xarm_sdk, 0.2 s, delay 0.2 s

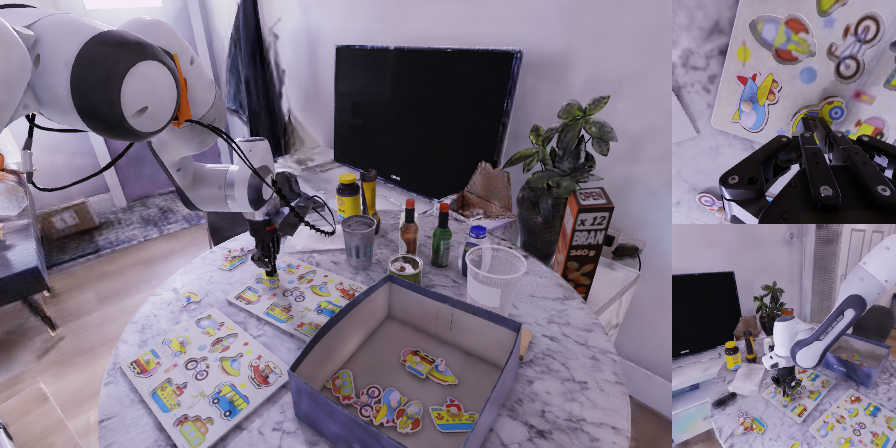R 632 242 39, 0 1 -100, -91 -42 0, 12. Camera 147 -421 599, 66 58 -48, 64 -77 -6
arm.set_servo_cartesian([631.9, 241.8, 38.5, -179.8, 0.8, -65.4])
arm.set_gripper_position(117)

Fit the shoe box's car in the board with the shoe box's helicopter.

arm.set_servo_cartesian([629.5, 242.2, 38.9, -180.1, 0.2, -65.9])
arm.set_gripper_position(5)
